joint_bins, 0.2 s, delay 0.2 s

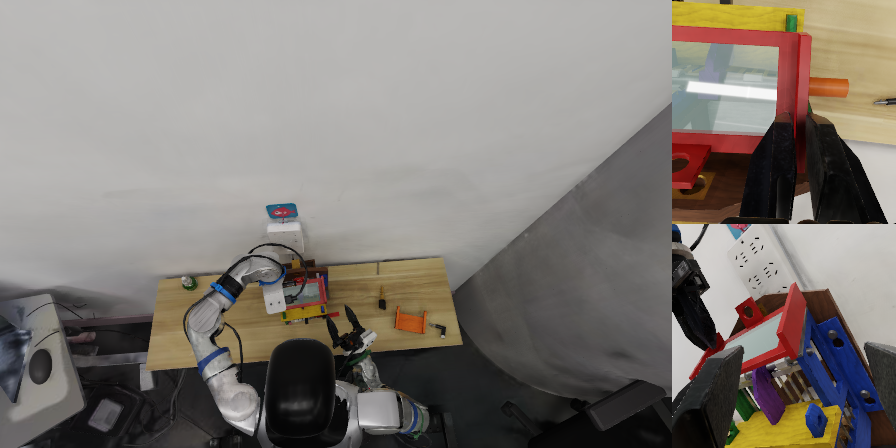R joints -6 -31 59 8 53 -65 6, 230 -65 199, 86 42 29, 51 -72 -48, 64. L joints -99 50 -79 25 -11 -47 -92, 283 102 238, -9 -2 -100, -15 99 -1, 6. Camera 30 -40 1205, 43 -2 -90, -1 -100 2

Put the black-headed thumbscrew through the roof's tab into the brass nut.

128 128 128 128 129 127 129 203 128 127 128 129 128 127 128 0
